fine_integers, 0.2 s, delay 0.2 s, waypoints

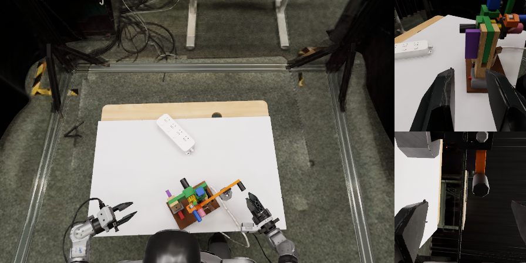R 226 -230 162, 88 47 -10, 8 5 100, 80. L 193 184 218, 47 -85 -25, -88 -48 0, 29. Camera 65 -42 1196, 38 0 -92, -3 -100 -1
22610,-22967,16241,9854,16452,14908,7980,19314,18416,21804,17912,-10590,13923,2861

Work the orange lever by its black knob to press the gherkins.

done
